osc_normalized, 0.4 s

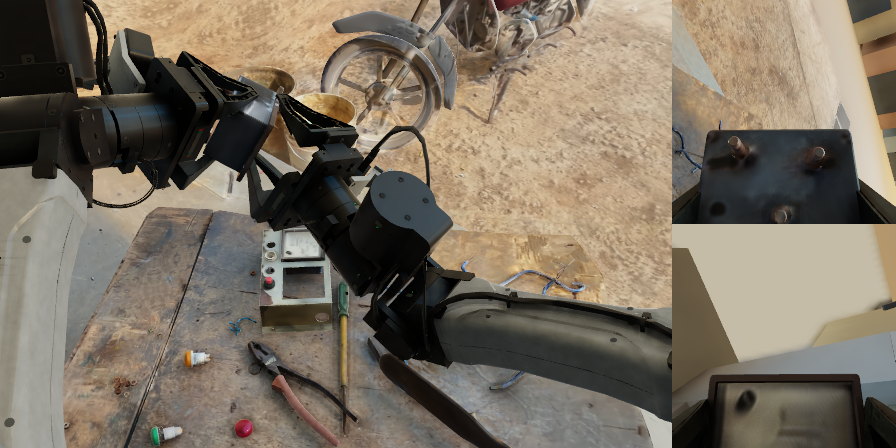R 365 109 423, 79 52 34, 3 51 -86, 77. L 356 148 447, 69 -63 -36, -2 -51 86, 63. Camera -117 72 737, 73 -5 -68, -6 -100 0

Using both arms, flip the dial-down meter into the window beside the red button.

[-0.027, -0.037, -0.012, -0.372, 0.016, 0.183, 0.26, -0.057, -0.026, -0.073, -0.370, 0.020, 0.190, 0.54]
